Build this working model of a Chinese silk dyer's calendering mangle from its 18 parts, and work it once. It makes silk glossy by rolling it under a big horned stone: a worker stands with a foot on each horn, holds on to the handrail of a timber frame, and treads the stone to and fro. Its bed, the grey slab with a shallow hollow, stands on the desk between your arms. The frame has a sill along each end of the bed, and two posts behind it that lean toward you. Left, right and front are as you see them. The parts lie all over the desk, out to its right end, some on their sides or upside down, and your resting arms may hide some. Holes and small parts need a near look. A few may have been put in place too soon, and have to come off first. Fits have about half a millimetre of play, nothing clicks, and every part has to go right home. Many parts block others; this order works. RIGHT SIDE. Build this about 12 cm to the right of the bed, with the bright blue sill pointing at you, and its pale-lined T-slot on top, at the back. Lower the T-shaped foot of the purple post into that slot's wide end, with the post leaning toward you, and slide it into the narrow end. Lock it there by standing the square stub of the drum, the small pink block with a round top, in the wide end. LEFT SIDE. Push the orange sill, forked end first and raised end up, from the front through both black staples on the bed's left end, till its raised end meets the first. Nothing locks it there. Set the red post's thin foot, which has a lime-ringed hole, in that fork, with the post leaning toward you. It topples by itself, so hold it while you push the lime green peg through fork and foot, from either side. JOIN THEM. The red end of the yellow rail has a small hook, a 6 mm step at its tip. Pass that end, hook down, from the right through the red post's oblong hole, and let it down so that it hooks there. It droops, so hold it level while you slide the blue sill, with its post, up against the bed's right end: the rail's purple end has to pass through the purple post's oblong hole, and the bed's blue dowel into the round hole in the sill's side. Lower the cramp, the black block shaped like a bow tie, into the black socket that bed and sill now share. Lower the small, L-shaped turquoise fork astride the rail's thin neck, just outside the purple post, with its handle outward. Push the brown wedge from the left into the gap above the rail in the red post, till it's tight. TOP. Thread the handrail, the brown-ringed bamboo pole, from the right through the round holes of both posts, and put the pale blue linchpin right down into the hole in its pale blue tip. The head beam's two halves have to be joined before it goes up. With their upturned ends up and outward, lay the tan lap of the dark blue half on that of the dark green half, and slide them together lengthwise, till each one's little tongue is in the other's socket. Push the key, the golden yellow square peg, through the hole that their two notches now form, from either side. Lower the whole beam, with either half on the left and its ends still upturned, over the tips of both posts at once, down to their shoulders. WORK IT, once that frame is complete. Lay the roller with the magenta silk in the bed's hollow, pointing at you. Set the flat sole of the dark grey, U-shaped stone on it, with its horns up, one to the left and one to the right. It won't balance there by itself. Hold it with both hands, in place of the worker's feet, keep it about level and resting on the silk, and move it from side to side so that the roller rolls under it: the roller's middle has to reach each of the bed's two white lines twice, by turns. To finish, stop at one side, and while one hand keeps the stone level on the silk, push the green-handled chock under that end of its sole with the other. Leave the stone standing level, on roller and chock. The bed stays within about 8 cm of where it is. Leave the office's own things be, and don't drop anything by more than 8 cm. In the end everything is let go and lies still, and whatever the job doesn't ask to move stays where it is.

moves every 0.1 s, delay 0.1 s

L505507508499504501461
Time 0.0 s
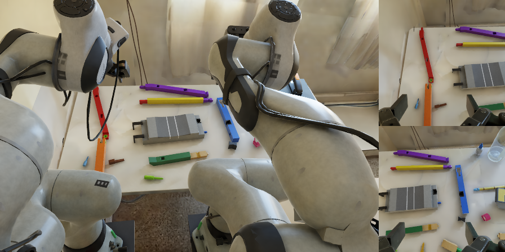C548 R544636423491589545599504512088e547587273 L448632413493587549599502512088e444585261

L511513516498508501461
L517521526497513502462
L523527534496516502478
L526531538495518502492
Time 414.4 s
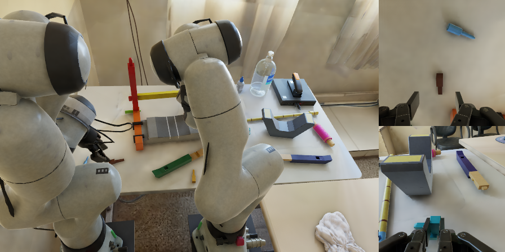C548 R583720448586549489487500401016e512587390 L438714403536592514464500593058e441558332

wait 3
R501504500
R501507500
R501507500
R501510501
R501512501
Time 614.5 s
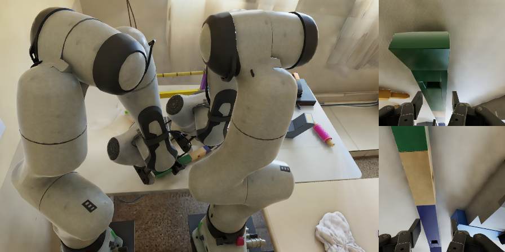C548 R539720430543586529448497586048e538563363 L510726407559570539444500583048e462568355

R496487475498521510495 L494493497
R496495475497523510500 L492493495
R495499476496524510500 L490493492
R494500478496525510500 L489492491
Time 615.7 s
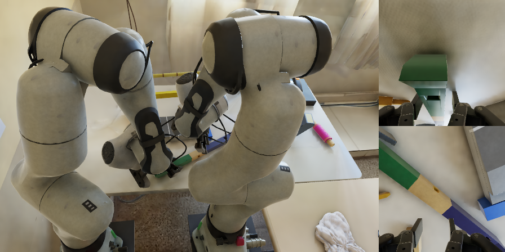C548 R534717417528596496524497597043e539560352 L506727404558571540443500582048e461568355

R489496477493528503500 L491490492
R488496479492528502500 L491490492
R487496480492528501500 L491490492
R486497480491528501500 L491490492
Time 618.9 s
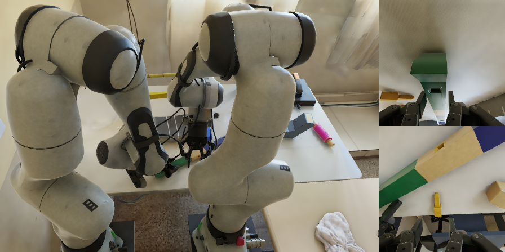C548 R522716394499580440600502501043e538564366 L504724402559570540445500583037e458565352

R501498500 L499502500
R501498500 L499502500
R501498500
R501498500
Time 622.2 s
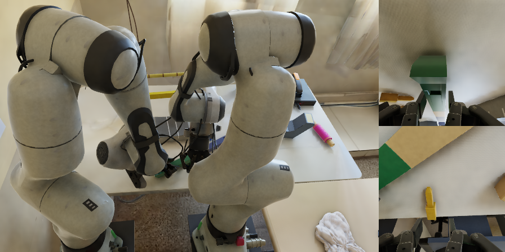C548 R524723384498581441600503501043e538564366 L504725402559570540444500583037e459566352

R493513501
R493512501
R493512501
R494511501
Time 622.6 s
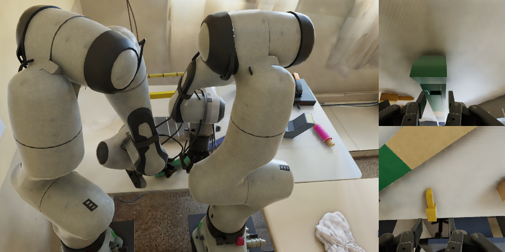C548 R523724384498581441600503501043e538564367 L504725402559570540445500583037e459566352

R496509501
R497505502
R498502504
R499499504
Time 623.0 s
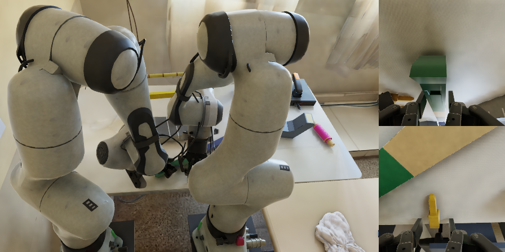C548 R522726384498580441600503501043e537566370 L504725402559570540445500583037e459566352

R500498502
R501497500
R501497499
R501497498
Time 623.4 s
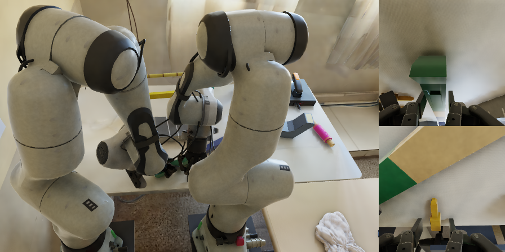C548 R522727385498581441600503501043e537566371 L504725402559570540445500583037e459566352

R501497498
R501497498
R501497498
R501497498
R501497499
R501497499
R501498500
R501498500
R501498500
R501498500
R501498500500500499460 L500500500500500500463
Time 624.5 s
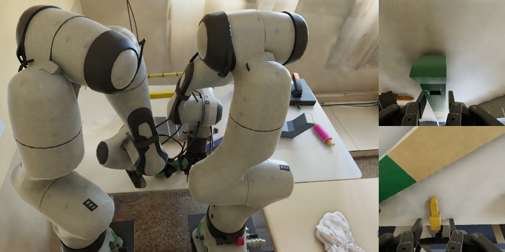C548 R522727385498580440600503501043e537566371 L504725402559570540445500583037e459566352

R501498500500500499460 L500500500500500500463
R501499499500500499460 L500500500500500500465
R501500499500500499475 L500500500500500500473
R501501499500500499487 L500500500500500500473
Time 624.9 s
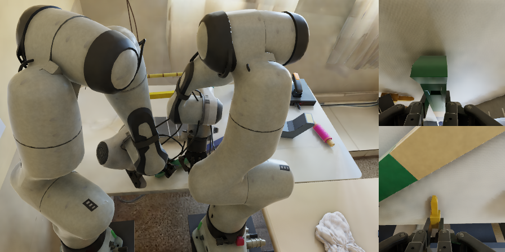C548 R522726385498580440600503501014e537566370 L504725402559570540445500583027e459566352

R501501499500500499487 L500500500500500500473
R501501500500500499487
hold
hold
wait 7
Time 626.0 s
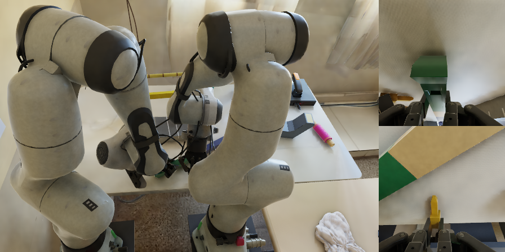C548 R522726384498580440600503501014e537566370 L504725402559570540445500583027e459566352

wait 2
R501497501
R501494501
R499491493499497500490
R496489486497494501490
R508487495497494500490
R519486506498494499490
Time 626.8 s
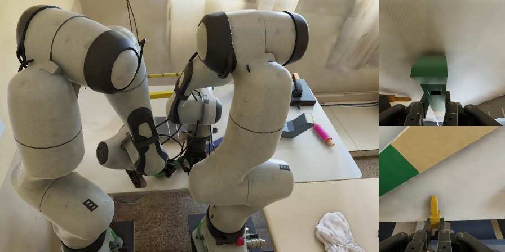C548 R521725383500579439600503503014e537565369 L504725402559570540445500583027e459566352

R526484519502490499490
R528483528505487500490
R518484526508482502490
R508486521509478504490
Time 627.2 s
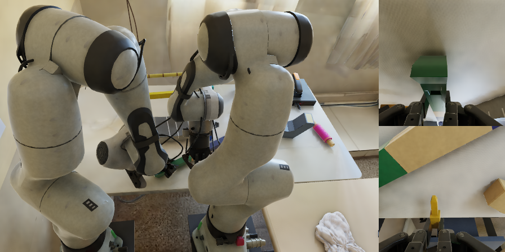C548 R528722388508581442599499513014e537564367 L504725402559570540445500583027e459566352

R505492517508475505490
R504498515508473504490
R509506512505476503490
R512510510503480503490
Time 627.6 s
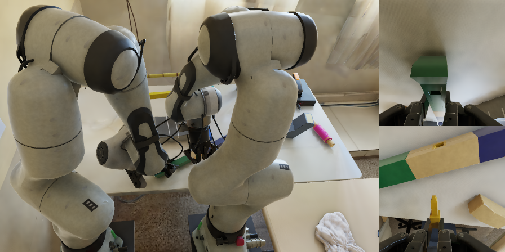C548 R530719394519585452594499535014e537562362 L504725402559570540445500583027e459566352

R514512508500484503490
R513513508499488503490
R512514507498490503490
R509515507498492503490
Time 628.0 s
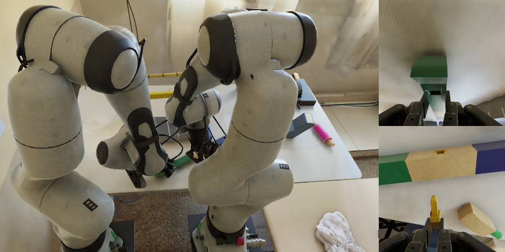C548 R534720396526587457588497548014e537562362 L504725402559570540445500583027e459566352

R506515508497494503490
R504515509497495503490
R504515511497495503490
R503515513497495503490
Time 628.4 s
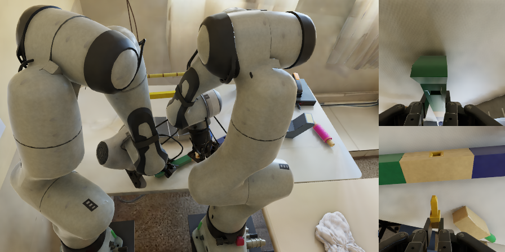C548 R536722397528587459586497552014e537563363 L504725402559570540445500583027e459566352

R503514511497496503490
R502513509497497503490
R502512507497497503490
R502511506497497503490
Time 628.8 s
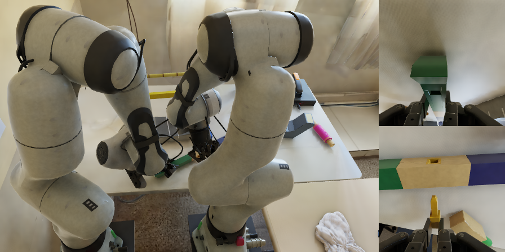C548 R536723399529587459585497553014e537564365 L504725402559570540445500583027e459566352

R502510505497498503490
R502510505498498502490
R502510504498499502490
R501508503
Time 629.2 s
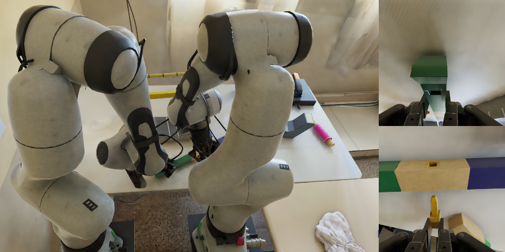C548 R536724400528587459584499555014e537564367 L504725402559570540445500583027e459566352

R500505501
hold
R499498500
R499497499
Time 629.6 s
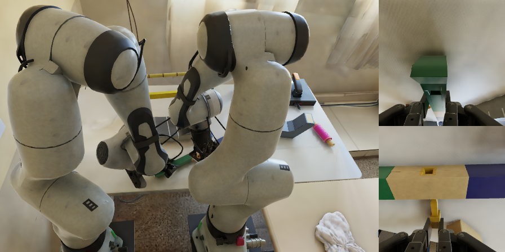C548 R537726401527586457584501555014e537566371 L504725402559570540445500583027e459566352

R499496499
R499496499
R499496499
R499496499
R500496499
R500497499
R501497499
R501497499
R501497498
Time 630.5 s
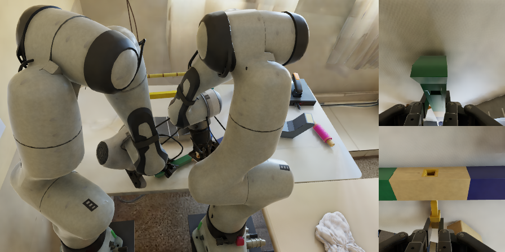C548 R536726401527586457583501555014e537566370 L504725402559570540445500583027e459566352

R501498497
R501498497
R501499497
hold
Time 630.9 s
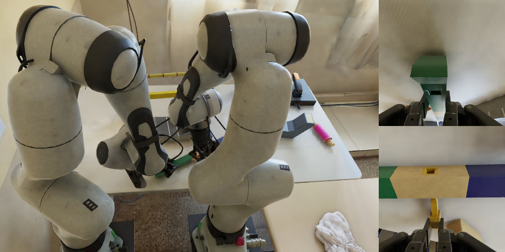C548 R536725401527586458583500555014e537565370 L504725402559570540445500583027e459566352

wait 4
R498500503
R496500505500499500490
R495500507
R494500509
R495501508
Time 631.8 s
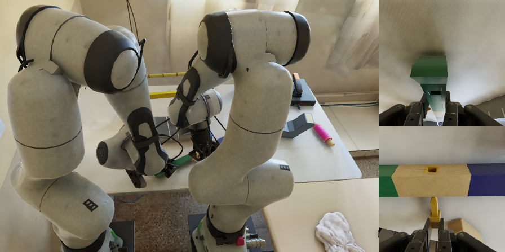C548 R536725401528586458583500556014e537565369 L504725402559570540445500583027e459566352

R496501507
R497501505
R497501504
R497502504
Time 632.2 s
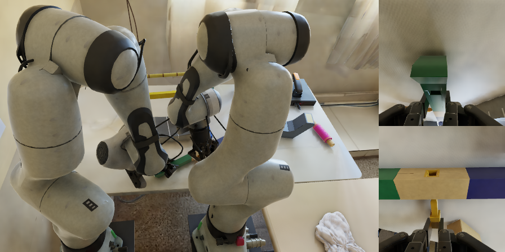C548 R536725402528587459583500556014e537565369 L504725402559570540445500583027e459566352

R497502504
R497502503
R498502502
R498503501
R499504500
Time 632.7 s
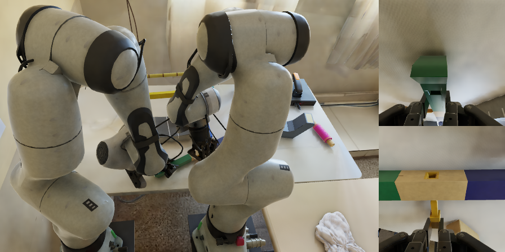C548 R535724403528587459583500556014e537565369 L504725402559570540445500583027e459566352

R499504499
R499504499
R499504500
R499503500
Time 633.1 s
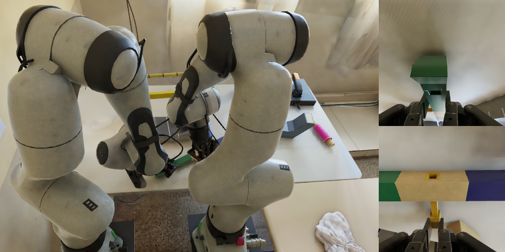C548 R535725402528586458583500556014e537566370 L504725402559570540445500583027e459566352

hold
hold
hold
R500499502
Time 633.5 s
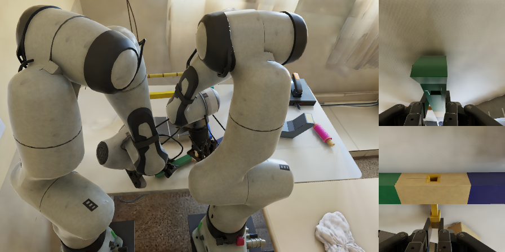C548 R535726402528586458583501556014e537566371 L504725402559570540445500583027e459566352

R499499503
R497499505
R496499506
R496500505
R496500505
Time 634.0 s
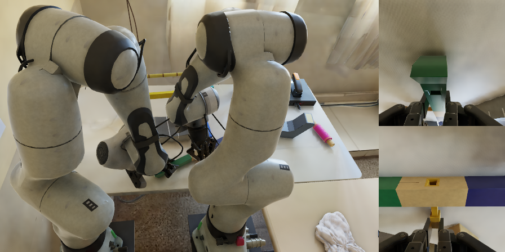C548 R534725404528587459583500556014e536566371 L504725402559570540445500583027e459566352

R495500506
R495500505
R494500506
R494500507
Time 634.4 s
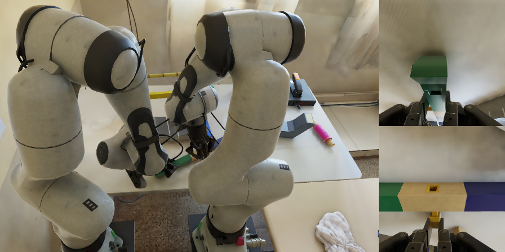C548 R533725406528587459582500557014e536567372 L504725402559570540445500583027e459566352

R494500507
R493500507
R492500508
R492500508
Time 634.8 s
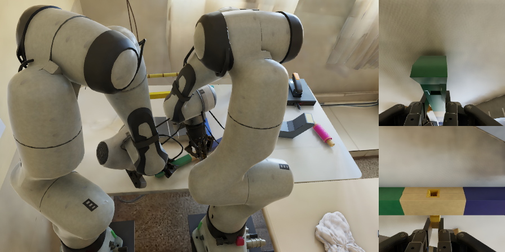C548 R532725407529586459582500557014e536567373 L504725402559570540445500583027e459566352

R492500508
R492500509
R492500508
R493500506
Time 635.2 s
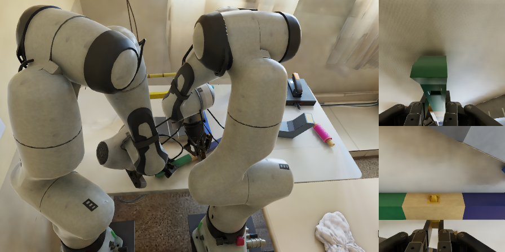C548 R531725409529586459582499557014e535568374 L504725402559570540445500583027e459566352

R495500505
R495500504
R495500504
R495500504
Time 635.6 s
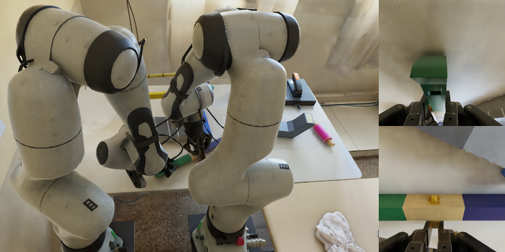C548 R531725410529586458582499557014e535568375 L504725403559570540444500583027e458566352

R496500503
R497500502 L502500498
R498500502 L502500498
R498500502 L502500498
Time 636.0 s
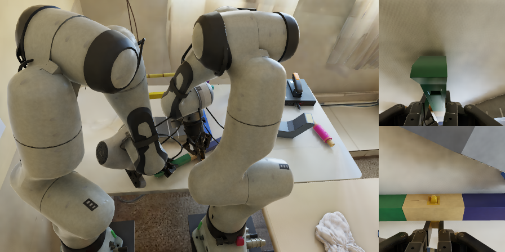C548 R530725410529586458583500556014e535568375 L503725403559570540444500583027e458566353

R498500502 L502500498
R498500502 L502500498
R498500502 L502500498
R498500502 L502500498
R498500502 L502500498
R498500502 L502500498
R498500502 L502500498
R498500502 L502500498
R498500502 L502500498
R499500501 L501500499
R499500499 L500500500
R499500499500500501521 L500500500500501500521
R499500499500500501521 L500500500500501500521
R499500499500500501521 L500500500500501500521
R501500498500500501511 L499500501500499500514
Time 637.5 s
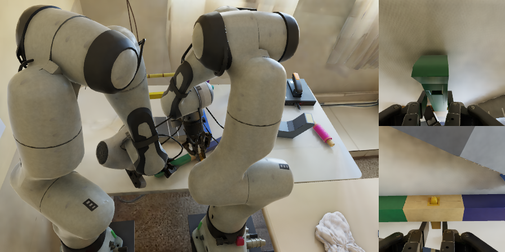C548 R529725411528586458583500555029e535569375 L504725402560570539445499584040e459566352

R503501494 L495500504
R504501493 L493500506
R504501493 L493500506
R503501494 L493499506
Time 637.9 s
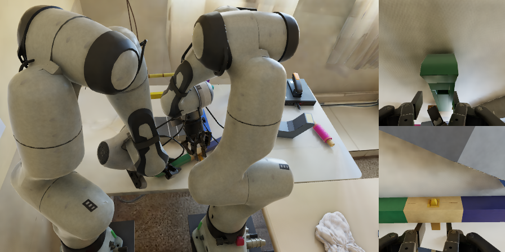C548 R529725411528586458584500555034e535569375 L505725401560570539446499584048e459566352

R502500495 L494499506
R501500498 L496499505
L498499503
R500498500
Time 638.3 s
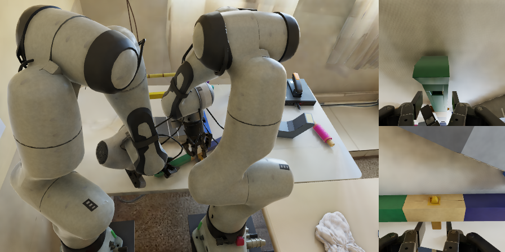C548 R530726410527586457584501555034e535569375 L503725403559570540445499583048e459566352

R501498501
R501498501
R501498500
R501498500
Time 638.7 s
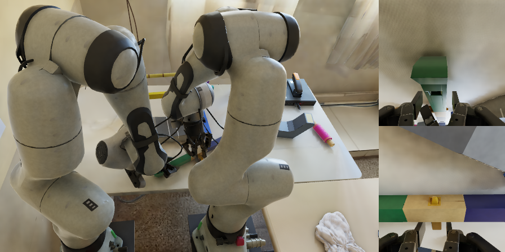C548 R530726410527586457583501555034e535569375 L503725403559570540444499583048e458566353

R501498500
R501498500
R501498500
R501498500
R501498500
R501498500
R501498500
R501498500
hold
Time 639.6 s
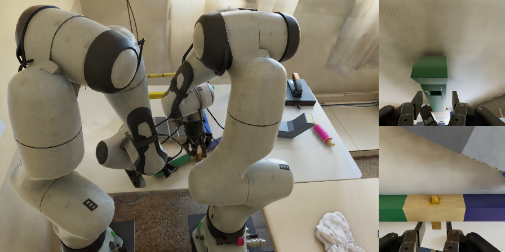C548 R530726410527586458583501555034e535568375 L503725403559570540444500583048e458566353

hold
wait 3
R499496502 L499497499
R498492504500500499500 L497495498
R495484507 L493491495
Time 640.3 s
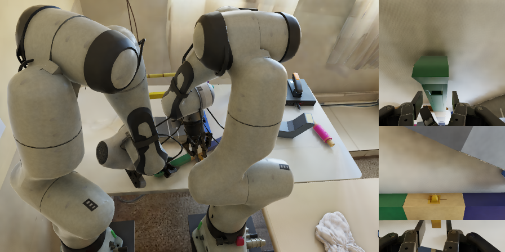C548 R530725410527587458583501555034e535568374 L503725403559570540444500583048e458566352

R492477510499500498500 L489487493
R491472513501505499516 L485482490
R490471516503511499516 L482478488
R493479514505518500515 L472473494500501501460
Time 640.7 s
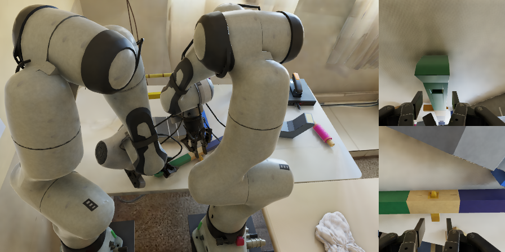C548 R529720413527587459584499554041e536566371 L502723402559570540444500583048e457565351

R498486510506523500500 L464470500500503502460
R501493506505522500500 L461472510500503503460
R502498503503520499500 L462475517500503503469
R501501502503518499500 L465480520500504504483
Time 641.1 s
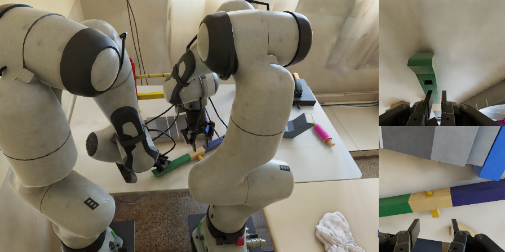C548 R528715416519590460592498539050e537564367 L495718403558572538446499584011e451561344

R499502503504517499500 L467485520499504505494
R499502503504517500500 L468487523499504505500
R499501503504517500500 L468487526499504505500
R500500503503517500500 L468488528499504505500
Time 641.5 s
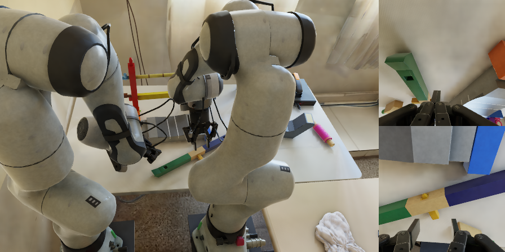C548 R529716417513591460597498526050e538564367 L487714409557575535449498586000e447560341

R500499503503517500500 L467488528499504506500
R500499503503517500500 L467488528499504506500
R500500503503517500500 L467488527499505506500
R500500503502517500500 L466488527499505506500
